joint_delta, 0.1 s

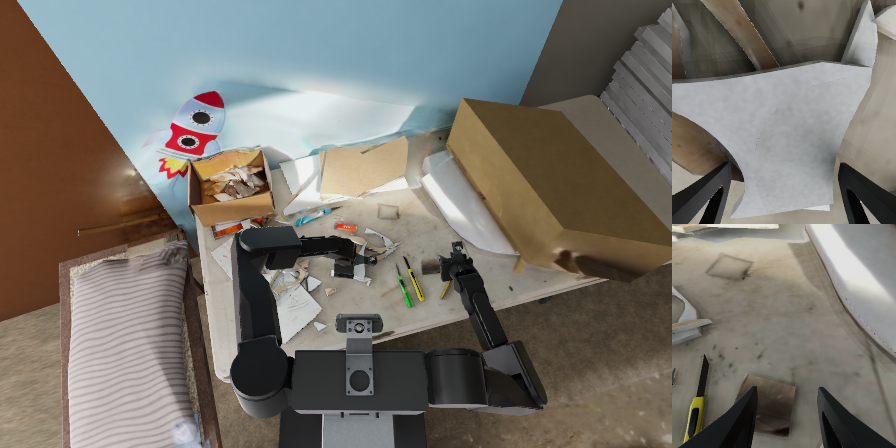R joints -1 40 11 -103 -40 -4 40, 442 -310 102, 79 19 -59, 23 -97 -1, 41. L joints 73 -14 -113 77 59 -19 -56, 438 29 29, 12 -1 -99, -99 9 -12, 73. Camera -110 25 1355, 47 3 -88, 2 -100 -2

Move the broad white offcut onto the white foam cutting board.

R491509494509495505501501 L500500500500500500500501
